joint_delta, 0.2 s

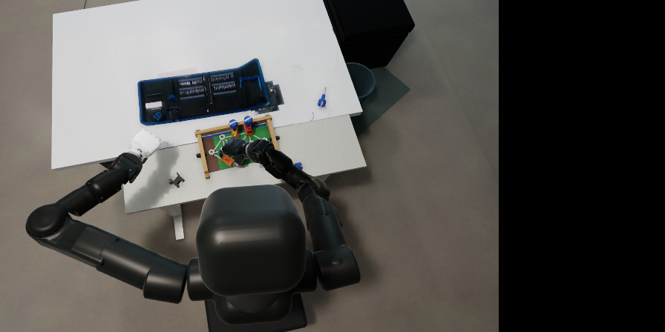R joints -45 -9 40 11 -42 7 51, 420 61 33, -34 37 -86, 66 75 6, 46, tips -34 81 169, -36 146 180, -33 94 115, -52 95 113, -70 99 108. L joints -70 77 -84 -21 28 18 -26, 440 331 151, 15 23 -96, 84 -54 0, 52, tips 3 83 166, 5 154 179, 14 99 112, 32 102 111, 50 107 111. Camera 25 -5 1151, 31 -2 -95, -8 -100 -1

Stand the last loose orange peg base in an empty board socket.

R500500504504498493499454t500500500i500500500l500500500 L500500500500500500500505t500501500i500500500
